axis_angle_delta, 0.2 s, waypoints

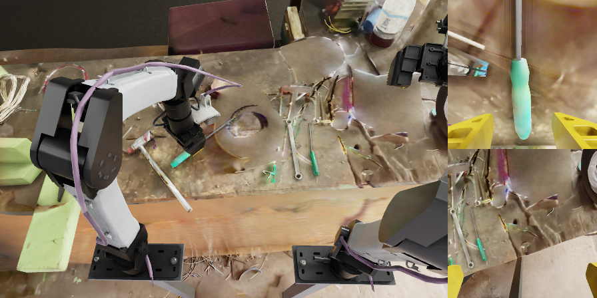R 257 -342 300, 43 -11 -90, -25 -97 0, 94. L 289 133 56, 0 1 -100, -73 -68 0, 44. Camera -120 -2 710, 51 5 -86, 2 -100 -4

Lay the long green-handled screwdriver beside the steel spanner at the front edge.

right position: 0.0 0.0 0.0; rotation: -0.29 0.50 0.82 0.1; gripper: 9.4
left position: 0.1 -0.1 -2.8; gripper: 4.4
